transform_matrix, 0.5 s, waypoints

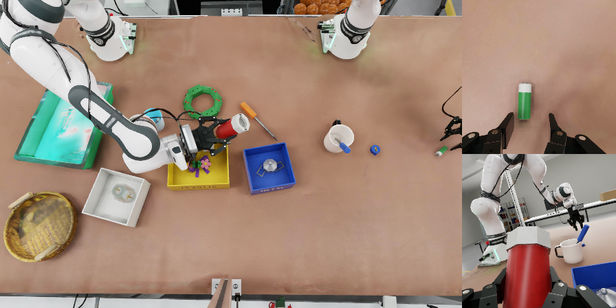R 477 19 185, -36 93 -3, 91 34 -23, 53. L 473 852 36, 14 -21 -97, -78 -62 2, 46. Camera 860 33 1039, -32 -1 -95, 0 100 -1
right matrix: 0.207 0.909 -0.362 0.477 0.116 0.345 0.932 0.019 0.972 -0.235 -0.034 0.185; gripper: 0.053
left matrix: 0.606 -0.783 0.142 0.473 -0.754 -0.621 -0.214 0.852 0.256 0.023 -0.966 0.036; gripper: 0.046

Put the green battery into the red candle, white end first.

right matrix: 0.207 0.907 -0.367 0.477 0.111 0.351 0.930 0.020 0.972 -0.233 -0.028 0.186; gripper: 0.013
left matrix: 0.593 -0.788 0.163 0.483 -0.760 -0.615 -0.211 0.857 0.266 0.002 -0.964 0.016
